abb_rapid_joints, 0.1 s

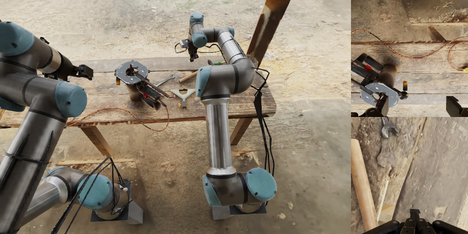R joints 92 -32 42 -104 -89 75, 856 -134 63, 7 1 -100, 95 30 7, 0. L joints 72 -127 112 -102 -83 -15, 368 363 412, 47 -2 -88, 1 100 -2, 88. Camera -170 20 947, 54 -2 -84, -4 -100 0
T_ROB_R: MoveAbsJ [92.4,-32.3,42.4,-103.8,-89.5,74.8], vmax, fine, tool0;
T_ROB_R: g_MoveTo 0.0;
T_ROB_L: MoveAbsJ [72.2,-127.0,112.1,-102.4,-82.8,-15.3], vmax, fine, tool0;
T_ROB_L: g_MoveTo 87.6;

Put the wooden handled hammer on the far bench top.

T_ROB_R: MoveAbsJ [91.8,-34.0,45.7,-104.5,-89.7,71.9], vmax, fine, tool0;
